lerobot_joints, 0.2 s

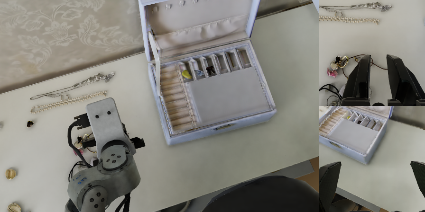R joints 10 -36 -68 -49 17 73 83, 173 -271 203, 74 36 -57, 40 -91 -5, 82. L joints -34 33 -17 -20 -87 55 69, 315 109 74, 67 -3 -74, -2 -100 2, 19. Camera 108 81 769, 30 -10 -95, -32 -95 0
{"right_j1.pos": 10.2, "right_j2.pos": -35.9, "right_j3.pos": -67.8, "right_j4.pos": -49.4, "right_j5.pos": 16.5, "right_j6.pos": 73.4, "right_j7.pos": 83.4, "right_grip.pos": 100, "left_j1.pos": -34.0, "left_j2.pos": 32.5, "left_j3.pos": -16.5, "left_j4.pos": -20.3, "left_j5.pos": -87.3, "left_j6.pos": 55.4, "left_j7.pos": 68.6, "left_grip.pos": 23}

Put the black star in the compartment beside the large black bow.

{"right_j1.pos": 10.2, "right_j2.pos": -35.9, "right_j3.pos": -67.8, "right_j4.pos": -49.4, "right_j5.pos": 16.5, "right_j6.pos": 73.4, "right_j7.pos": 83.4, "right_grip.pos": 100, "left_j1.pos": -34.3, "left_j2.pos": 35.1, "left_j3.pos": -10.3, "left_j4.pos": -10.6, "left_j5.pos": -96.4, "left_j6.pos": 56.0, "left_j7.pos": 75.1, "left_grip.pos": 22}
